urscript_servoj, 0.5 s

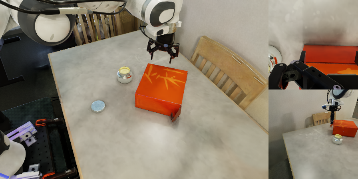R joints 8 51 5 -68 -4 118 145, 740 147 115, -2 0 -100, 72 -69 -2, 87. Camera 310 -411 673, 30 59 -75, 89 -45 0
servoj([0.1425, 0.8835, 0.0806, -1.1889, -0.0668, 2.0520, 2.5222])
rq_move(1)

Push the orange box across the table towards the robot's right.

servoj([0.1004, 0.7887, 0.0811, -1.4690, -0.0779, 2.2581, 2.4519])
rq_move(0)
